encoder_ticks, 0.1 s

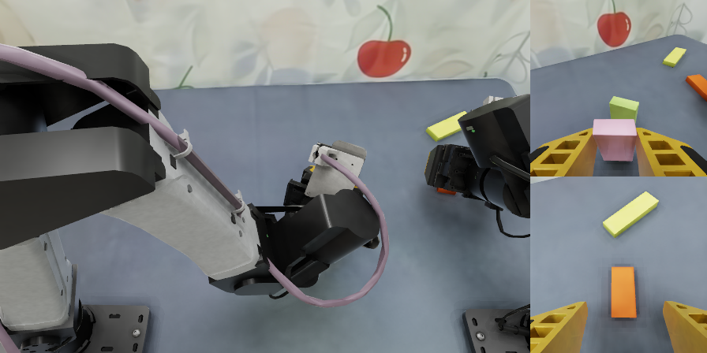R joints 34 57 20 -18 30 37, 236 -248 66, 68 -13 -72, -20 -98 -1, 62. L joints -78 107 37 39 -49 -26, 208 -48 75, 86 -39 -33, -41 -91 2, 29. Camera -101 58 537, 56 0 -83, 1 -100 1
2438,2698,2271,1839,2391,2467,62,1165,3264,2467,2489,1492,1752,29

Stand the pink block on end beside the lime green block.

2438,2694,2273,1840,2395,2464,63,1153,3273,2463,2489,1471,1741,0
